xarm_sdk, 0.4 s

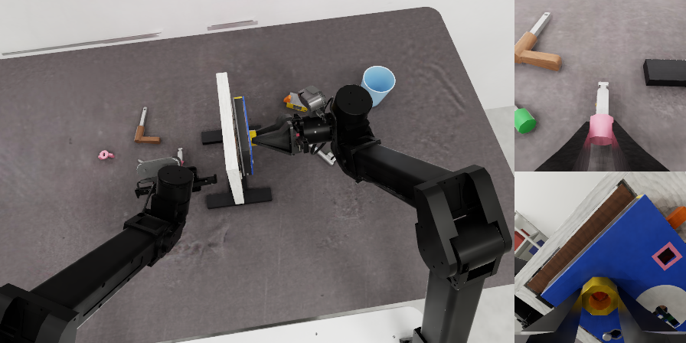R 433 -40 172, -1 100 0, 70 0 -71, 28. L 448 138 38, 79 0 -62, 2 -100 2, 18. Camera 149 -6 747, 35 -4 -94, -14 -99 -1
right.set_servo_cartesian([433.1, -39.8, 171.7, -90.1, -44.7, 0.4])
right.set_gripper_position(270)
left.set_servo_cartesian([447.8, 137.6, 38.5, 178.4, -51.8, 2.2])
left.set_gripper_position(172)

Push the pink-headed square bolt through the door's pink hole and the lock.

right.set_servo_cartesian([430.8, -32.3, 172.3, -90.4, -45.1, -0.3])
right.set_gripper_position(0)
left.set_servo_cartesian([463.9, 116.0, 81.9, 201.3, -65.7, -53.7])
left.set_gripper_position(0)
